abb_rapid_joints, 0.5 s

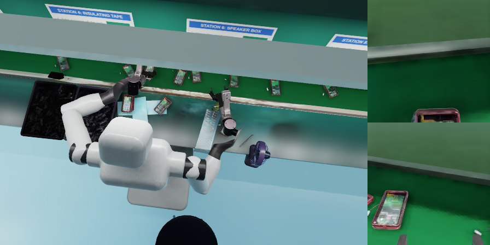R joints -14 11 25 -109 6 23 38, 472 -318 102, 92 28 -28, 29 -96 0, 71. L joints -53 35 76 -94 -96 18 54, 558 106 43, 72 -10 -69, -8 -100 5, 58. Camera -35 -198 1336, 23 4 -97, 14 -99 -1
T_ROB_R: MoveAbsJ [-14.4,10.9,25.4,-109.0,5.9,22.8,38.2], vmax, fine, tool0;
T_ROB_R: g_MoveTo 70.6;
T_ROB_L: MoveAbsJ [-52.8,35.1,75.9,-93.8,-95.7,18.5,54.1], vmax, fine, tool0;
T_ROB_L: g_MoveTo 58.4;

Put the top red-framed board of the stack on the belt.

T_ROB_L: MoveAbsJ [-51.3,27.7,75.4,-79.8,-90.7,16.1,52.9], vmax, fine, tool0;
T_ROB_L: g_MoveTo 18.0;
